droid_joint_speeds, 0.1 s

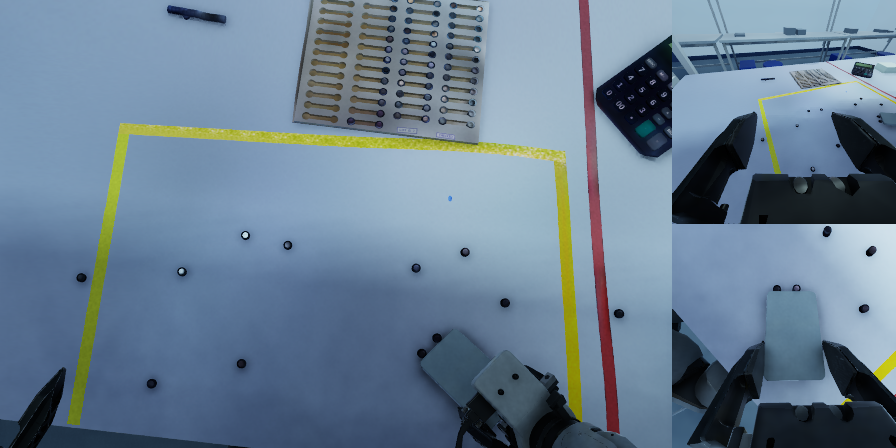R joints -5 -88 51 -41 58 19 -12, 140 -161 31, 35 36 -87, 71 -70 -1, 62. L joints 16 18 77 -41 -22 47 -81, 160 280 193, 90 -36 -25, -36 -93 3, 80. Camera 159 2 691, 25 1 -97, 3 -100 -1

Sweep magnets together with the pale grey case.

[-0.76, 0.83, -0.03, 0.14, 0.61, 0.90, -0.58, 0.74, 0.00, 0.00, 0.00, 0.00, 0.00, 0.00, 0.00, 0.00]
